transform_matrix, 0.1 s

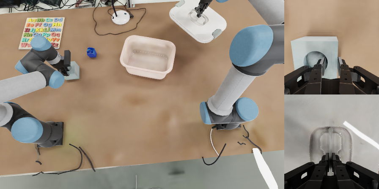R 595 -422 243, 0 1 -100, 59 -81 -1, 5. L 368 422 94, -1 0 -100, -100 -3 1, 24. Camera -154 -15 1024, 33 -2 -94, -9 -100 -1
right matrix: 0.811 0.586 -0.002 0.595 0.586 -0.811 0.005 -0.422 0.002 -0.005 -1.000 0.243; gripper: 0.005
left matrix: 0.026 -1.000 -0.006 0.368 -1.000 -0.026 0.005 0.422 -0.005 0.006 -1.000 0.094; gripper: 0.024

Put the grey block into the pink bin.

right matrix: 0.810 0.586 -0.002 0.595 0.586 -0.810 0.005 -0.423 0.001 -0.005 -1.000 0.243; gripper: 0.000
left matrix: 0.027 -1.000 -0.002 0.370 -1.000 -0.027 0.001 0.421 -0.001 0.002 -1.000 0.112; gripper: 0.000
